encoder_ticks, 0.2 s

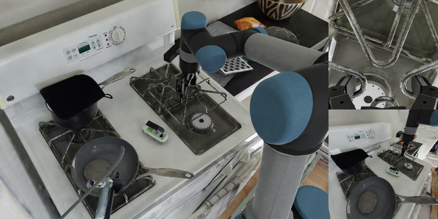R joints -197 -79 103 -113 -90 -37, 553 -30 98, -1 0 -100, 34 -94 -1, 65. Camera -31 521 921, 52 -39 -76, -60 -80 1
-195,1153,3219,757,1026,1630,65

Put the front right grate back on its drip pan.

-228,1033,3360,729,1027,1596,26
